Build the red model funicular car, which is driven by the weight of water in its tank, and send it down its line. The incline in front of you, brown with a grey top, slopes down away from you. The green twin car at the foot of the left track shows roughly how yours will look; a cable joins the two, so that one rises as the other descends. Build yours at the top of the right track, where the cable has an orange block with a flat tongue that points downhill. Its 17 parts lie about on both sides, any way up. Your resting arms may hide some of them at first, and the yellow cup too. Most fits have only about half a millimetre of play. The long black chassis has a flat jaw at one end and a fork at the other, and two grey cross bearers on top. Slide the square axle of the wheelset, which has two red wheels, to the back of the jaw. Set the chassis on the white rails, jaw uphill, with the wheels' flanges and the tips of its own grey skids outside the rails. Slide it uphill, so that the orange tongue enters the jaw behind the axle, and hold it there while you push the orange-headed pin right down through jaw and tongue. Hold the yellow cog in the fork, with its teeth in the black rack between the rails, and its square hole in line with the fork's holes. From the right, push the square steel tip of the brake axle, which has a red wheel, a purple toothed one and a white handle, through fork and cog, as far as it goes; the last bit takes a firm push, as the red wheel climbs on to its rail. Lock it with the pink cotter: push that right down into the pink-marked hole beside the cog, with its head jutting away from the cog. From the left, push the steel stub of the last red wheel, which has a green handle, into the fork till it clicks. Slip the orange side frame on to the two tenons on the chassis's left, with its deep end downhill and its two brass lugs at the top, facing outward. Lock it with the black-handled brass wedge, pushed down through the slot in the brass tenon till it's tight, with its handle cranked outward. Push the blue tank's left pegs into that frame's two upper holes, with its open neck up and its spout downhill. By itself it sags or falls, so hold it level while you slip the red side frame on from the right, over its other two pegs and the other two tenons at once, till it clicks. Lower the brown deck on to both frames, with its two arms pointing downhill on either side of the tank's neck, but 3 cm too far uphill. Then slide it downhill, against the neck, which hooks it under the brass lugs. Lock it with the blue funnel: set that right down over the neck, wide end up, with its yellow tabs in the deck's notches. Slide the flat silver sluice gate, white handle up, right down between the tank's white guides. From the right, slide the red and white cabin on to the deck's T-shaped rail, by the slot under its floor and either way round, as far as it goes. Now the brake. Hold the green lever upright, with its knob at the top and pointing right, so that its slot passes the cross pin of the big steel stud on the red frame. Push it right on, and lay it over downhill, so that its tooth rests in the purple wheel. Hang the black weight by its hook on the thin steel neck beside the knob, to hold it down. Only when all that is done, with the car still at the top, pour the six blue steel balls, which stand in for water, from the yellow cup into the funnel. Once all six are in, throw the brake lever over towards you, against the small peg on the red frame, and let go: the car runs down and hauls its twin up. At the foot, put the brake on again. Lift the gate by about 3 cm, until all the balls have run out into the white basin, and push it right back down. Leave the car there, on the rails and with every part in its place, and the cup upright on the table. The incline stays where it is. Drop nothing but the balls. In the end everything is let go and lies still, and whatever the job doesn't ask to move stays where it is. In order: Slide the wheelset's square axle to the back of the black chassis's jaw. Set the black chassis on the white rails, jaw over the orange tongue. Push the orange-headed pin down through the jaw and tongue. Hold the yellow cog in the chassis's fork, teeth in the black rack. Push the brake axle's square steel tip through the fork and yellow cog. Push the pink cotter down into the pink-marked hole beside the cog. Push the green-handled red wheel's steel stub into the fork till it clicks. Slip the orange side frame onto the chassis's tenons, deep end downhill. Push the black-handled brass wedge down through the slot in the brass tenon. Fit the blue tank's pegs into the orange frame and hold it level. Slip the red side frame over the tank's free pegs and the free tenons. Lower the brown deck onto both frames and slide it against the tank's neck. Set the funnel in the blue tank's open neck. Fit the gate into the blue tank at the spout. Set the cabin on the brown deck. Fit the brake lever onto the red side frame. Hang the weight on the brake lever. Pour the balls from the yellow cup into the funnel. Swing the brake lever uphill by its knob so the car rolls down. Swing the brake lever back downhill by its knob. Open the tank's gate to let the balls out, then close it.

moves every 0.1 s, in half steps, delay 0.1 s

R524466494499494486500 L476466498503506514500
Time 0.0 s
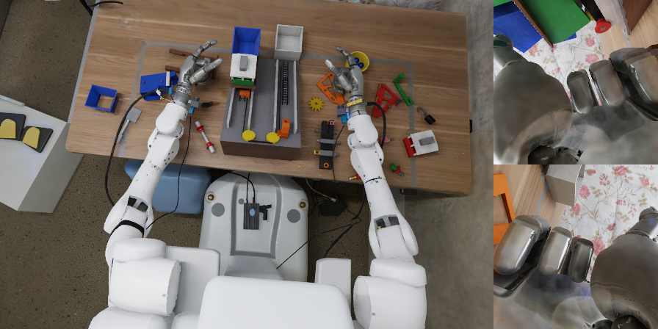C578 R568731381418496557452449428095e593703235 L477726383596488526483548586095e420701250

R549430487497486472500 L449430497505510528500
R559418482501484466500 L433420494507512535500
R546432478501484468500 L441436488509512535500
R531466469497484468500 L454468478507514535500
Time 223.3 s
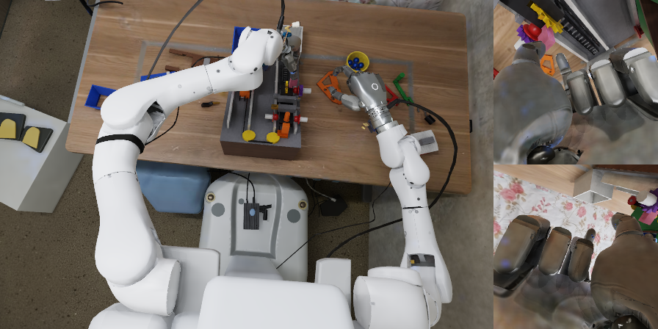C578 R566717353457575550477545414030e606698210 L535718362507593465505535594019e438652301

R551528449486510499500
R533520465490506499500
R533518465490506499500
R538520456488508499500
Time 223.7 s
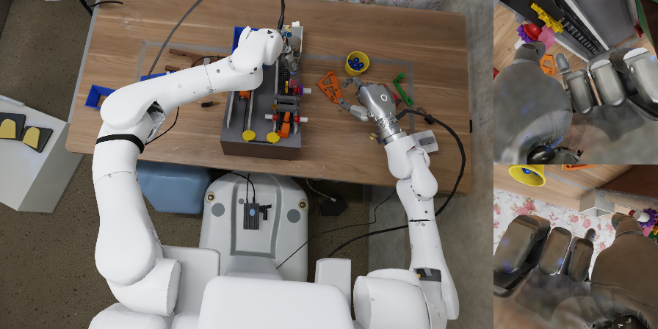C578 R574721345460579547473538412030e607696202 L535717362507593465505535594019e438652301

R551528447484510500500
R533520465490506499500
R533518465490506499500
R540520456488508499500
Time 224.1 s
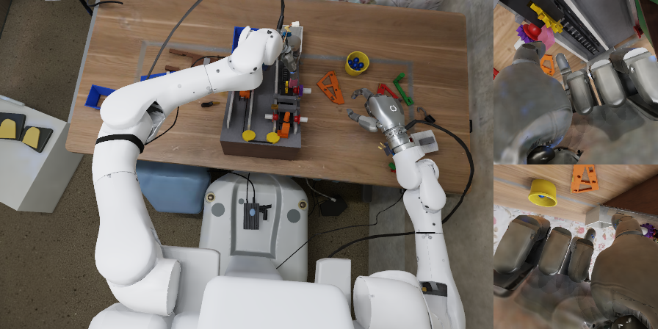C578 R581726338462582542468531411030e608693194 L535717362507593465505535594019e438652301

R551526449486510497500
R533518465490506499500e507480471
R531518465490506501505
R540522458488508499505
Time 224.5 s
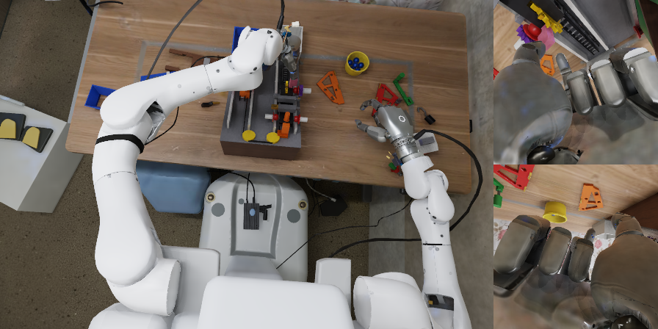C578 R589730330465586538463524410031e609690188 L535717362507593465505535594019e438652301

R551528449484510498500
R533516465490506499500
R531516465492506501500
R538520456488508501500
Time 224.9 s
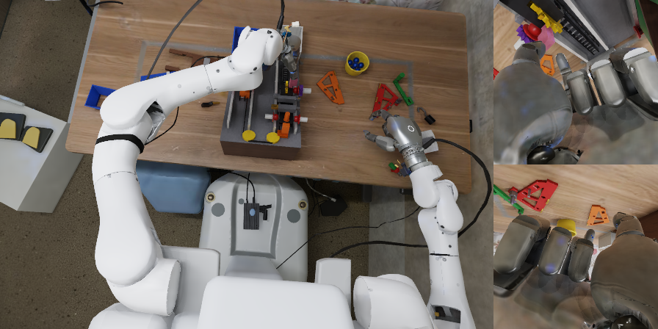C578 R597734323467589533458517411033e609687182 L535717362507593465505535594019e438652301

R549528447484510500500
R533516467490506499500
R531516467490506499500
R540522458488508499500
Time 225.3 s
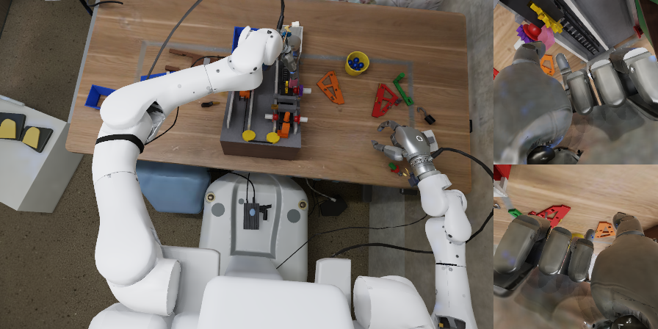C578 R605738314469591526453510412033e608684177 L535717362507593465505535594019e438652301

R551528449486510499500
R533518465490506499500
R533518465490506499500
R540522458488508501500
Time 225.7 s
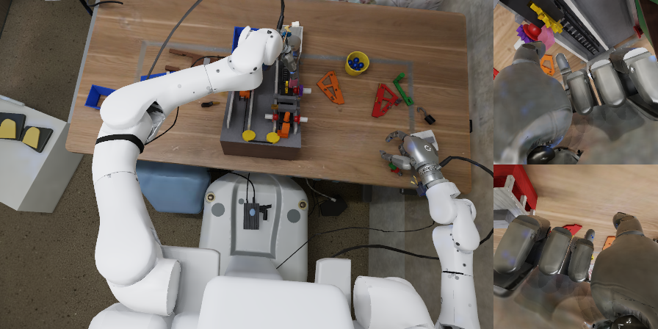C578 R612742307470593521449504414033e608682173 L535717362507593465505535594019e438652301

R548526451486510499500
R535518465490506499500
R527514471492506501500
R526514473492506501500
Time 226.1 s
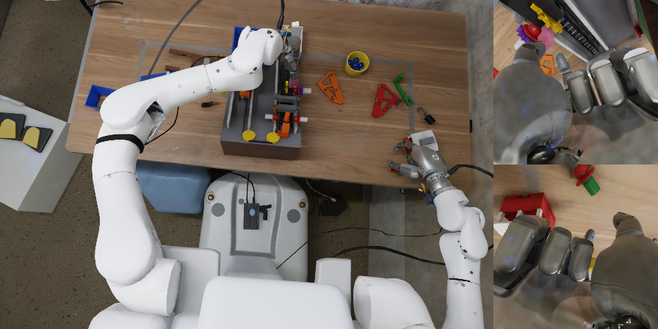C578 R619746300471594516445498417033e608679171 L535717362507593465505535594019e438652301

R524514474492504499500
R518510480494504499500
R516508482
R513506487496502500500
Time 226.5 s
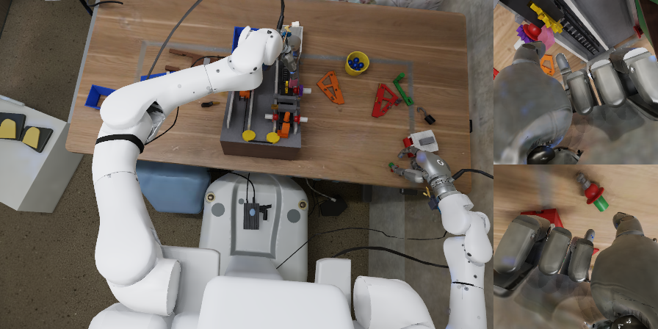C578 R624748296472595513442494419033e608678169 L535717362507593465505535594019e438652301

R511506487
R509506489496502500500
R509506489
R509506489496502500500
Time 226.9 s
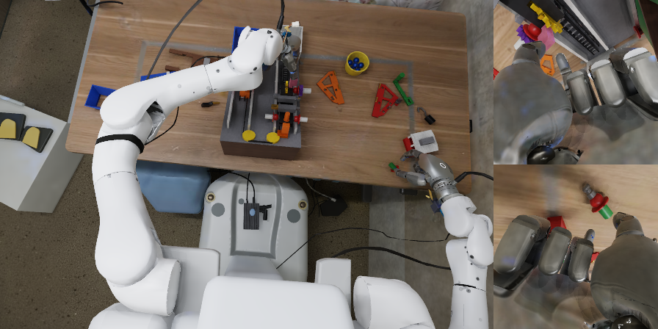C578 R626749293472595511441492420033e608678169 L535717362507593465505535594019e438652301

R507504493
hold
hold
hold
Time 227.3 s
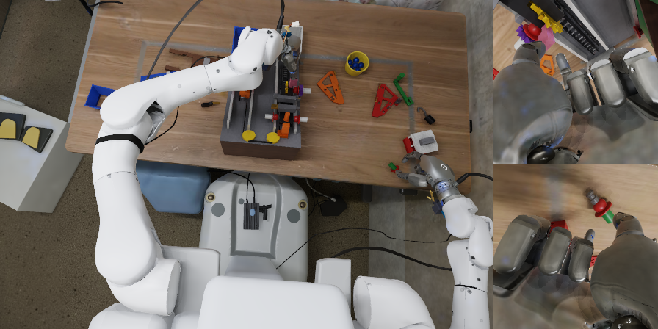C578 R627750292472596510440491420034e608678169 L535718362507593465505535594019e438652301

hold
R492512505498506500500
R489524509498510500500
R481522510500508500500
R483518510500508500500
R485516507500506500500
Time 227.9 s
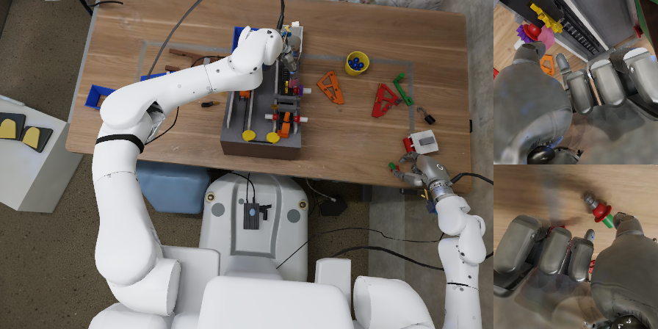C578 R626754293474596510436491424034e606679169 L535717362507593465505535594019e438652301

R485514507500506502500
R489514507500506502500
R491512507
R489512507
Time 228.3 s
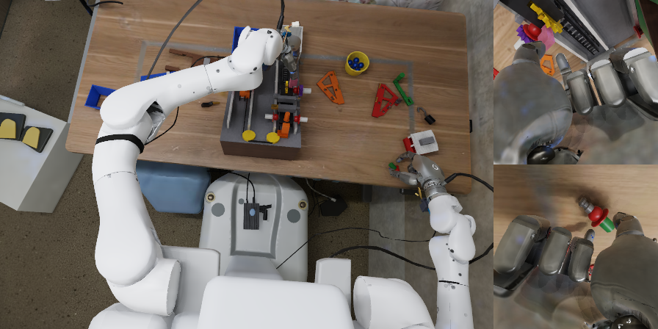C578 R625756294474596511432490427034e605681169 L535718362507593465505535594019e438652301

R491512507
R494510503
R496504500
hold
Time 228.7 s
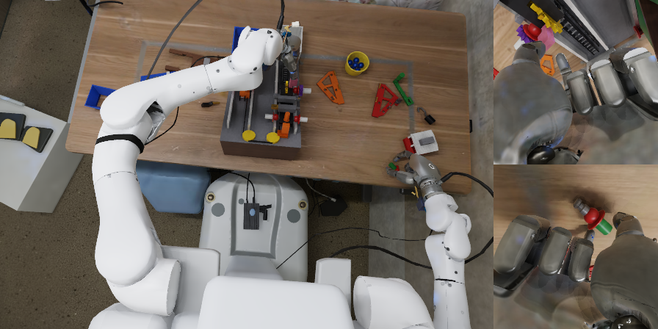C578 R623758295473596511432490427034e605682170 L535718362507593465505535594019e438652301

hold
R498502500500502500465
R498502500500502500465
R496500500500500500491
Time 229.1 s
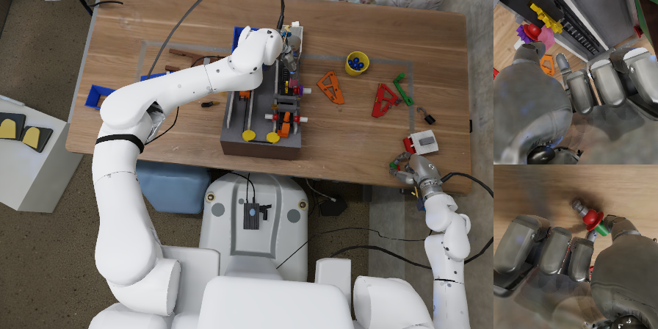C578 R624758295474596512432490428012e604683170 L535718362507593465505535594019e438652301

R496500500500498500492
R498500500500500500492
R498486500
R498470500
R498460502
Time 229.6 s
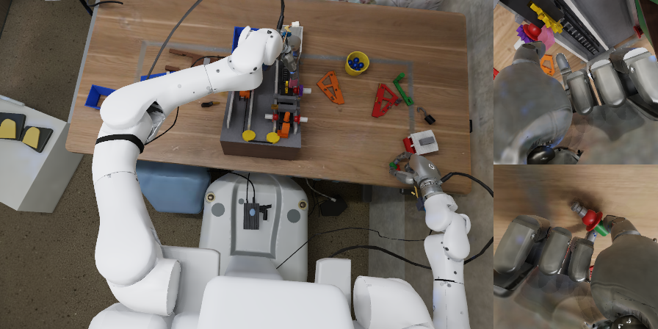C578 R623757295474596511432490428012e604682170 L535718362507593465505535594019e438652301

R502458502
R502474500
R502490500
hold
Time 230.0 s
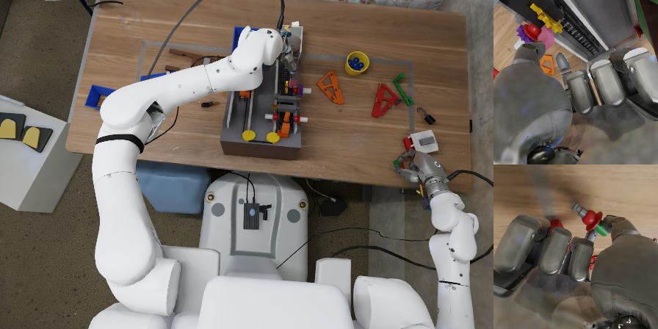C578 R623751295474596512432490428012e605681168 L535718362507593465505535594019e437652301

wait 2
L489472495499494486500
L479446490497488472500
R494450503 L469430495497484464500
R492402505500498502492 L471432493497484464500
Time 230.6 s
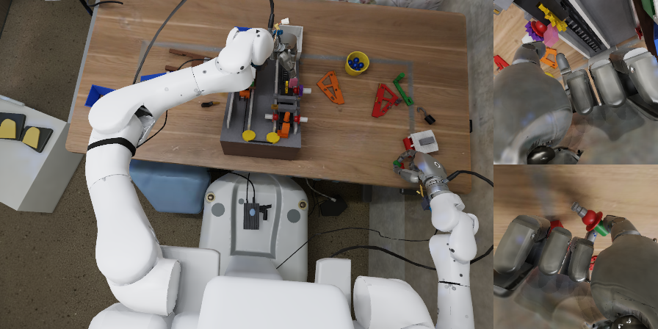C578 R623750295473596511432489428012e605680168 L532711361520591464505536593019e430654299

R474380523505494506492 L471436491495484466500
R457390532505494512492 L471438489495484466500
R443418537505492514492 L475448492497486470500
R445440539505490510492 L477460494498488476500
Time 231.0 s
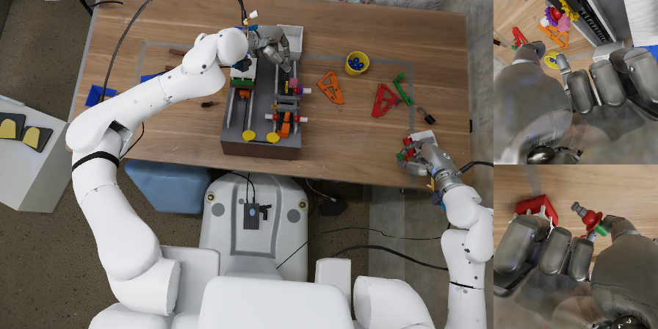C578 R616731298466593511435485426012e607678169 L527698359544582464504538593019e418660292

R445454537505490510492 L481466492498490478500
R460468528505492508492 L485476495499492486500
R458474528503492508492 L485478495499492486500
R449476531501490510492 L487474493498492482500
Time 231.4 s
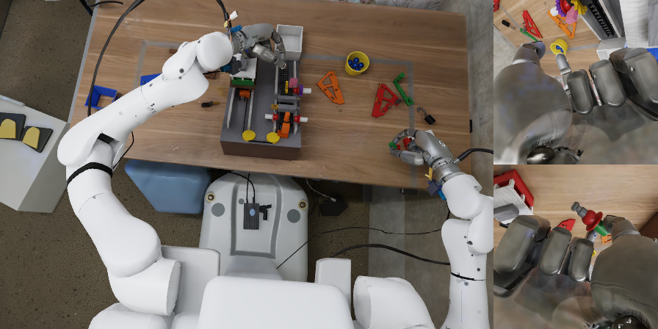C578 R607723304459591511440483422012e610680174 L524692357557575466503539592019e412664286

R437470538503486510492 L481470494498490478500
R454478528503490506492 L485480495499492486500
R454480528500490504492 L485482495499492486500
R445480531501488506492 L487478493496492482500
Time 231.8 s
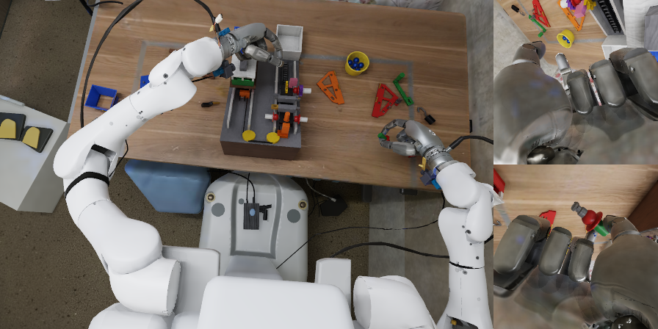C578 R597718310453588509447480418012e613681180 L522687356567567469503540592019e408668281

R433474538503484506492 L481478494496490478500
R452482529500488504492 L486484497499492484500
R454484528500488502492 L485488495499492486500
R447484533500488500492 L485484493498492482500
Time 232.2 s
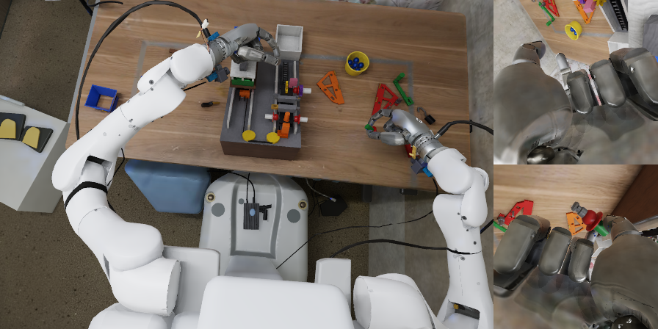C578 R587714316450586505455478414012e616681188 L519683355576558472503541591019e405672275

R435482538500484500492 L481482492498492480500
R450486529500488500492 L485490495499492486500
R452486529500490498492 L485492495499492486500
R445488533500488498492 L487488493496492482500
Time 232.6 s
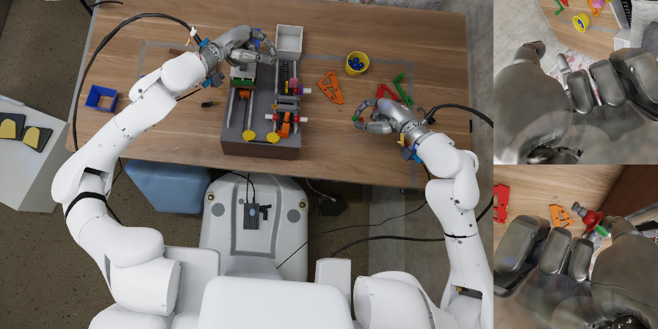C578 R577712322449586500462478410012e620680198 L517680354584548475503542591019e403676269

R433482538502484496492 L483490492496490478500
R452488529502488496492 L487494493499492484500
R452488529501488494492 L487498493497494484500
R443490534499488494492 L487494493496492482500
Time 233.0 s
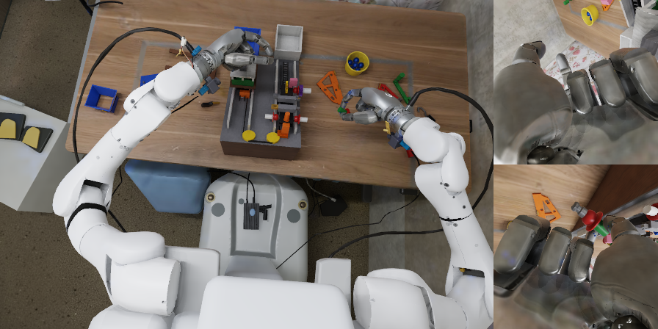C578 R566710327452588496469479407012e623678209 L514678353590537479503543590019e402681262

R433486540499486492492 L483494494498490480500
R453488531501490494492e508476566 L489498491499494484500
R453490531501490490492 L489502491497494484500e508530461
R445494535501490486492 L485500493496492480500
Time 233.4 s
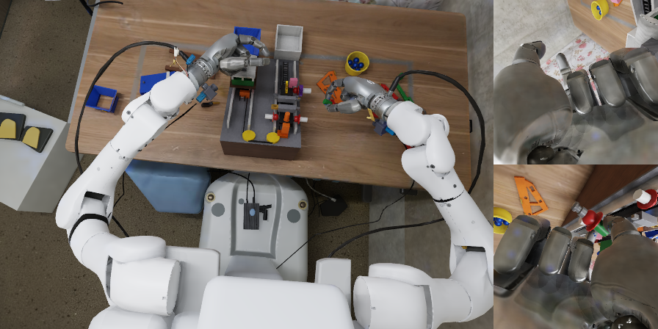C578 R556708333456590492475479405012e625674223 L512677352595526483504544590019e401685255

R431490539501488486492 L483500494496490478500
R448488527501490492492 L487504493497492486500
R446490527501492490492 L487506493497492486500
R445496535502492484492 L487502493498492480500
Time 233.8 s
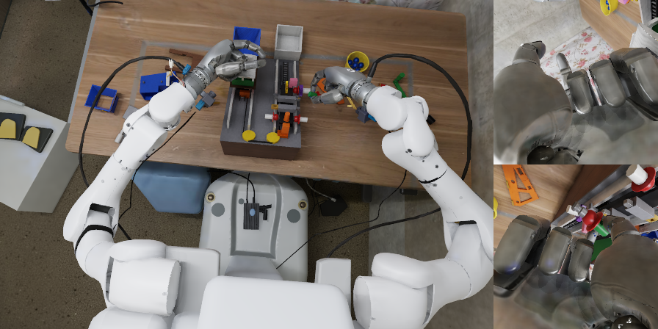C578 R545707339464593490479481404012e622672238 L509677351598515488504545589019e403691247

R427496537502490484492 L485506491496490478500
R448496527501492488492 L487510493497492484500
R450500527501494486492 L485510493497492484500
R447506537502496482492 L484508496496492482500
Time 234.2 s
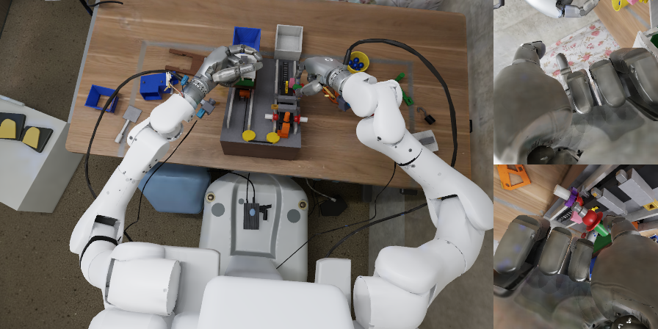C578 R534707345474596489482484403012e616672253 L507677349600502493505546589019e405695240

R431508537502494480492 L482514496496490480500
R452506525501496486492 L487512495497492484500
R456516524503498486492 L487514495497492484500
R455528532504502482492e450470563 L484514496496490482500
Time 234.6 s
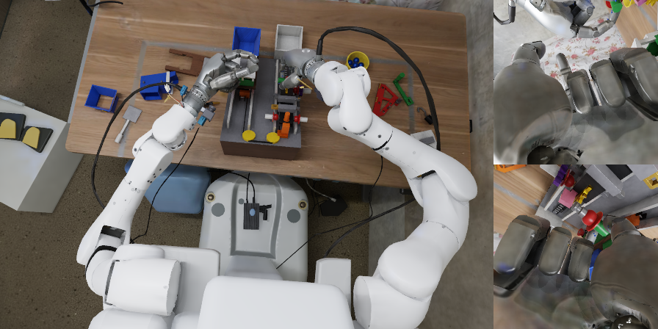C578 R524708351485598490483487402012e606670267 L504678348599490498506546588019e408699232

R441538530502500478492e438466570 L481518494496490478500
R464524523502498484492 L487516495497494484500
R481538516501498490492 L489518495497492486500
R495556513501502494492 L487514495497492484500
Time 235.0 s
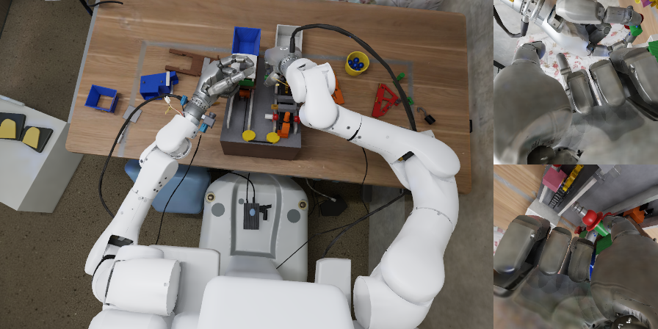C578 R515714356495600492482491402012e597667277 L501680347598478504507547588019e412702226

R490562505 L489518493496492482500
R494554501500500496492 L489516495497494486500
R496536502e490506501 L494512497497496490500
R498528500 L492510497497496490500
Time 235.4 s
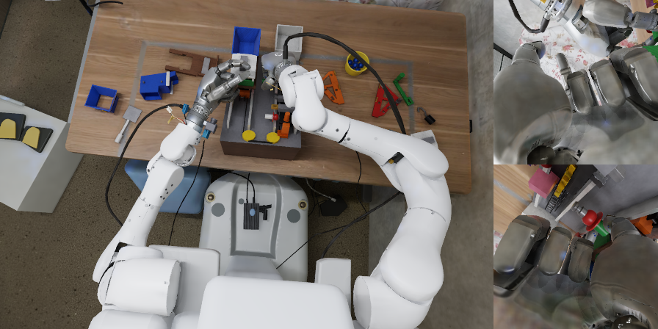C578 R513724357498600492481492402012e594671276 L499683346595469509507547588019e416704221

R500524498 L491510495497494488500
R502522498 L493512495497494488500
R500520496 L496510496497496490500
R500518498 L494510499499496492500
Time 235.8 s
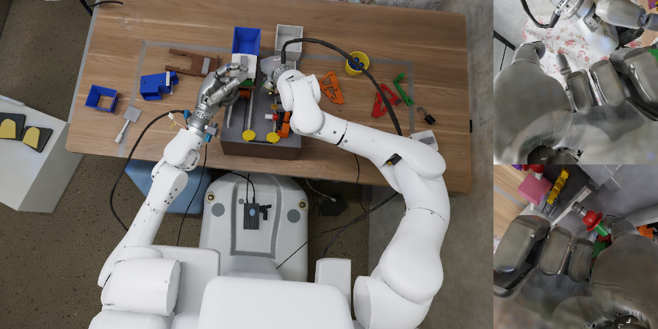C578 R513728357498600492481492402012e593672276 L498684345592462512508548587019e419705217

R500516498 L494508499499496492500
R502518498 L496508498497496494500
R500516498 L496506498497498494500
R500510498 L496504498
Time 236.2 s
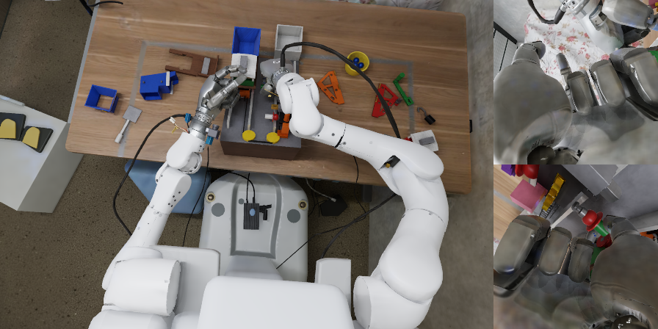C578 R513731356498600492481492402012e593673275 L497686345589458515508548587019e421706215

hold
hold
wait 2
R502500502500502496492
R504498500499504492492
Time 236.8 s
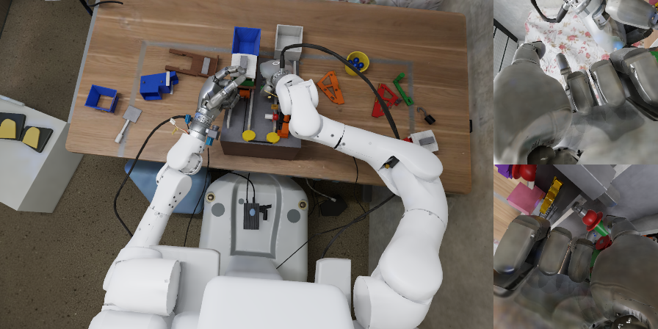C578 R513732356499600492481492402012e592673275 L496686345589457515509549587019e422706215

R506496499499502492492
R508496501499502494492
R514498501
R516500500
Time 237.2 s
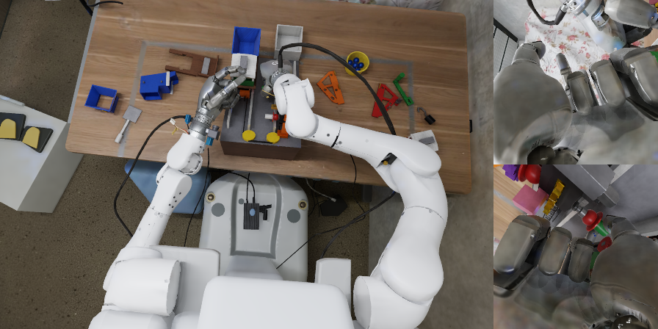C578 R514732356503600492479492403012e591672277 L496686345589457515509549587019e422706215

R512500501
R506500499
hold
hold
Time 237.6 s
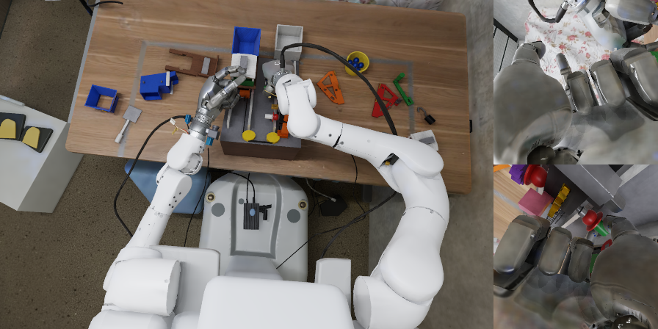C578 R515732356503600492479492403012e592672276 L496686345589457515509549587019e422706215

hold
R504498500
R508498499
R510498499500498502492
R512500501
R512500501502500502492
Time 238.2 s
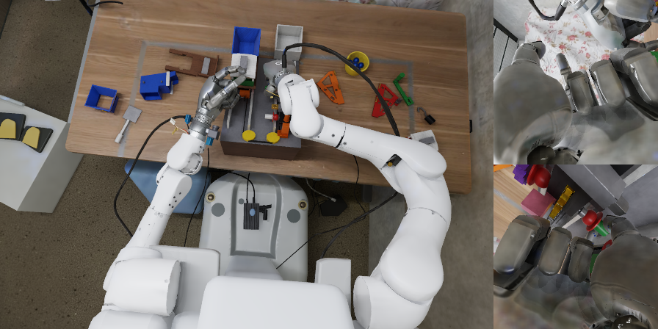C578 R516731356503600492480493402012e594672276 L496686345589457515509549587019e422706215

R510500499
R512502501
R514504503
R512504503
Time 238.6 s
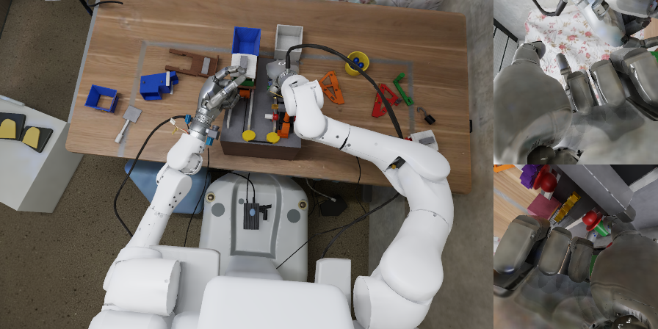C578 R518731356502600493480493402012e596672274 L496686345589457515509549587019e422706215

R516506504500504500492
R523506506498506498492
R521506506498506498492
R521506506e502506496
